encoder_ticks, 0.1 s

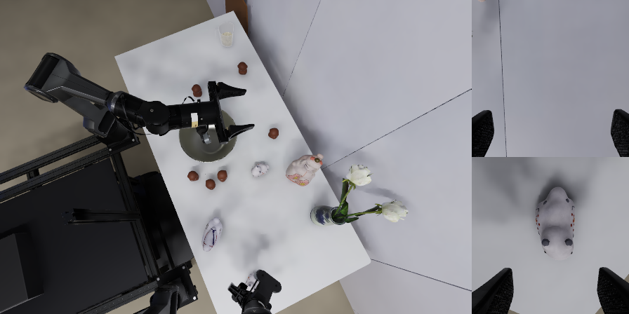R joints -25 87 -46 0 51 -55, 222 -403 99, -1 1 -100, 49 -87 -2, 63. L joints -45 88 -74 81 33 92, 408 65 376, 95 -20 -23, 21 98 1, 87. Camera 279 -163 953, 10 21 -97, 91 -41 0
1761,3035,1526,2054,2630,1418,63,1538,3055,1211,2973,2428,3096,87

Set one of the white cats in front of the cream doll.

1763,3040,1523,2051,2626,1421,62,1538,3055,1211,2973,2428,3096,88
